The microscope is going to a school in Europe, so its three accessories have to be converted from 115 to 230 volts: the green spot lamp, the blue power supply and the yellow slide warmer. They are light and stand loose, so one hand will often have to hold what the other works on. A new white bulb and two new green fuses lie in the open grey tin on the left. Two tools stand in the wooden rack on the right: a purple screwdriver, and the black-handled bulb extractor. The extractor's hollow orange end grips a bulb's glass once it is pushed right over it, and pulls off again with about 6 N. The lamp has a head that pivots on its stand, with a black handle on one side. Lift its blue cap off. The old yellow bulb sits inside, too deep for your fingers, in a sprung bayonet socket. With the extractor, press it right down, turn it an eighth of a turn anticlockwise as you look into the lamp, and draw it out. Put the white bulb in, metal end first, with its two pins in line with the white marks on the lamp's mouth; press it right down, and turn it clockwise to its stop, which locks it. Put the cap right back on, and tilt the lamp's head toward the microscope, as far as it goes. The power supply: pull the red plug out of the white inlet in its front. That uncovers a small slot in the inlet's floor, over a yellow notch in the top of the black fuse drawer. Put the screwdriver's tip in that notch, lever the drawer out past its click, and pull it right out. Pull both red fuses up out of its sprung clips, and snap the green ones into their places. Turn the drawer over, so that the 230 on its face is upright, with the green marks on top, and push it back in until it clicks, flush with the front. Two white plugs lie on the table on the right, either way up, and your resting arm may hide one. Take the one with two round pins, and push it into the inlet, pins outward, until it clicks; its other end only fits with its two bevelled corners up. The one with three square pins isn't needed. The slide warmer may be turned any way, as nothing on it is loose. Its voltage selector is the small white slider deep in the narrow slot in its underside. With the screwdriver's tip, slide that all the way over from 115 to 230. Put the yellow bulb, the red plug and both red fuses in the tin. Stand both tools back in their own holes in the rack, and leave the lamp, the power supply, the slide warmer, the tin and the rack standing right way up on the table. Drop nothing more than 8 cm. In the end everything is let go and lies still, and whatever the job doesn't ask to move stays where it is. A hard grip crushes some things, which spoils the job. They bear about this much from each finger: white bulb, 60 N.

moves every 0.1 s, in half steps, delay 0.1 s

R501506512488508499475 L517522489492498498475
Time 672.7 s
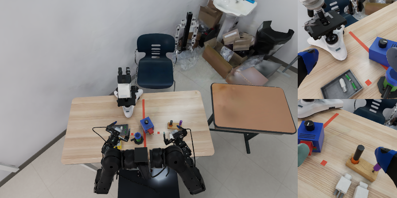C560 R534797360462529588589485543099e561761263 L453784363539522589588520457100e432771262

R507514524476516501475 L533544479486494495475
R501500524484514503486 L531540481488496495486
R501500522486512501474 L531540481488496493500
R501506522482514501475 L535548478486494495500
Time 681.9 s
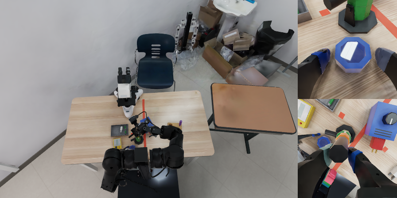C560 R475795355476593528578500563021e540764337 L465844338536540584592500461066e440777266

R504520498
R504520498498500498490
R504520500
R504520500e497520480
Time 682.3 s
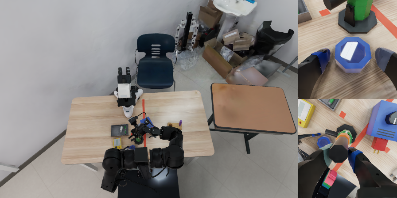C560 R475798355476593528578501563021e539766335 L465844338536540584592499461066e440777266

R504520498e497524478
R502512498
hold
hold
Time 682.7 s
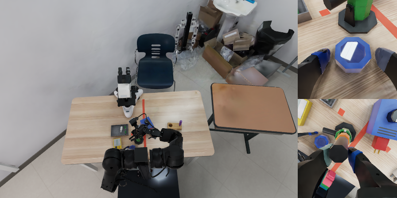C560 R475801354478593528577500563021e539768333 L465844338536540584592499461066e440776265

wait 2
L496472500500502504500
L492446500502504508500
L494442500509514516500
L498454500515520523500
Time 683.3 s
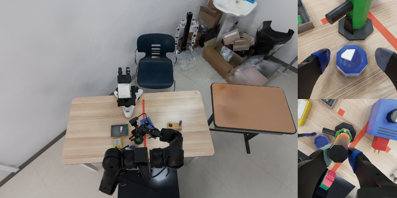C560 R475801355477593528578500563021e539768333 L466836339538540584590505457066e437774263

L498466502515522525477
L498472502515524525477
L494476506515524525487
L494480508517522525500
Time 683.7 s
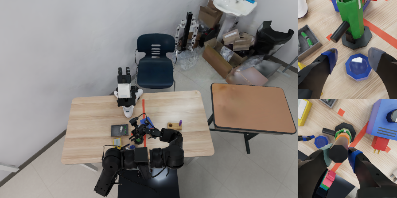C560 R475801355477593528578500563021e539768333 L465829339545537581579526444043e431771262

L492486508515522525500
L494490508515524525500
L489492512517524527500
L489496512515522525500
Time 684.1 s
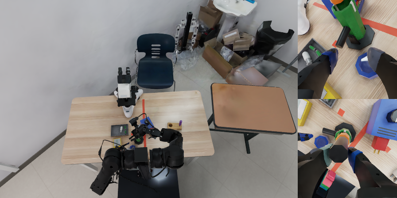C560 R475801355477593528578500563021e539768333 L464828340551538577562545436043e426769264

L489498512515522525500
L489498514517522525500
L489500514517522525500
L489502514515524525500
